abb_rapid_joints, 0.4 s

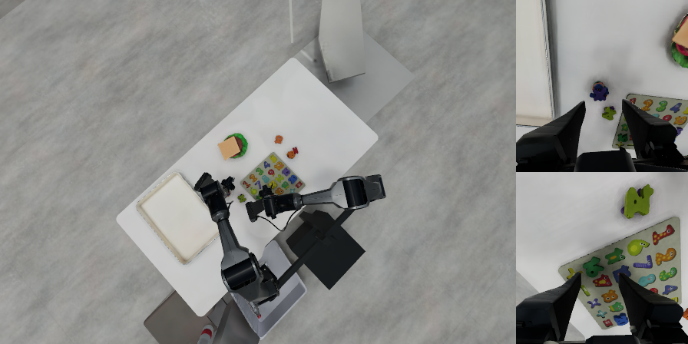R joints 57 126 -95 -3 64 -6, 241 63 39, 2 -1 -100, 91 -41 2, 59. L joints -19 119 -92 -1 66 -29, 397 179 81, 0 -1 -100, 23 -97 1, 59. Camera 290 79 943, 9 -8 -99, -66 -75 0
T_ROB_R: MoveAbsJ [57.4,126.1,-95.3,-3.3,64.1,-6.1], vmax, fine, tool0;
T_ROB_R: g_MoveTo 58.7;
T_ROB_L: MoveAbsJ [-18.6,118.9,-91.8,-1.0,66.3,-29.1], vmax, fine, tool0;
T_ROB_L: g_MoveTo 59.2;

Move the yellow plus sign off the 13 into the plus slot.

T_ROB_R: MoveAbsJ [50.6,121.5,-89.6,-2.9,63.7,-24.6], vmax, fine, tool0;
T_ROB_R: g_MoveTo 60.1;
T_ROB_L: g_MoveTo 60.0;
